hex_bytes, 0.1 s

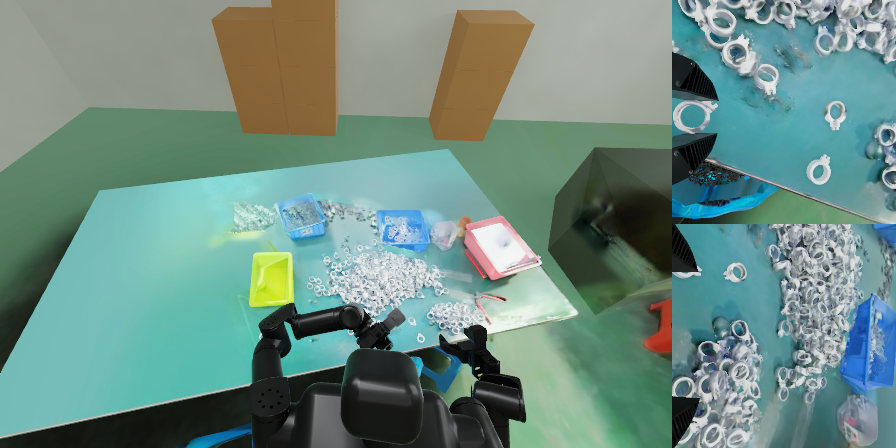R 440 1089 397, -17 61 78, 98 0 21, 94. L 194 1138 383, 35 90 24, 57 0 -82, 28. Camera 1196, 0 75 66, 100 0 0

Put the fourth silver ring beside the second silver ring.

8008008008008008000007AC77F7AB8268027AAFFF
